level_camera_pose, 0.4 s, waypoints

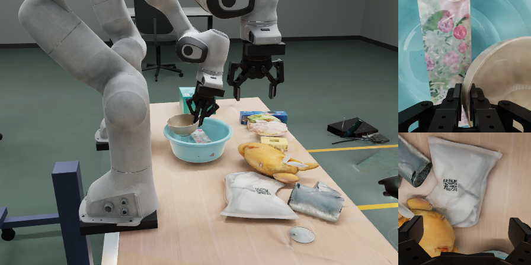R 150 322 954, 2 100 2, -99 2 -14, 85. L 0 532 1294, -22 98 -2, -96 -22 -18, 7. Camera 658, 0 41 91, 100 -1 0
R538580489502600502401502486085 L500633573478598498404478482007

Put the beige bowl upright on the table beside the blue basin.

L500623574472596495405472484000
